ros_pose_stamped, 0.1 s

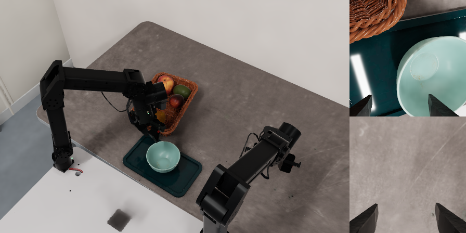R 344 -337 129, 44 7 -90, 18 -98 1, 52. L 220 62 106, -6 -27 -96, -18 -94 28, 51. Camera -364 -411 1154, 53 34 -78, 54 -84 0
right_pose: {position: {x: 0.3441, y: -0.3367, z: 0.1288}, orientation: {x: -0.970, y: -0.088, z: -0.227, w: 0.018}}
right_gripper: {position: 0.0521}
left_pose: {position: {x: 0.2202, y: 0.0620, z: 0.1065}, orientation: {x: 0.986, y: -0.096, z: -0.019, w: 0.138}}
left_gripper: {position: 0.0513}

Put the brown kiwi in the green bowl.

right_pose: {position: {x: 0.3468, y: -0.3350, z: 0.1305}, orientation: {x: -0.968, y: -0.089, z: -0.234, w: 0.023}}
right_gripper: {position: 0.0530}
left_pose: {position: {x: 0.2224, y: 0.0639, z: 0.1155}, orientation: {x: 0.986, y: -0.095, z: -0.019, w: 0.134}}
left_gripper: {position: 0.0527}
